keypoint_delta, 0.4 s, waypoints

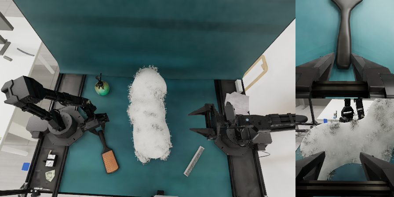R 202 726 236, -100 6 2, 2 -1 100, 56. L -252 993 252, 26 80 -54, -90 0 -44, 23. Camera 1010, 2 90 43, 100 -2 0

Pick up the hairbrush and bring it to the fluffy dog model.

R500500500 L498501498518500508477500488
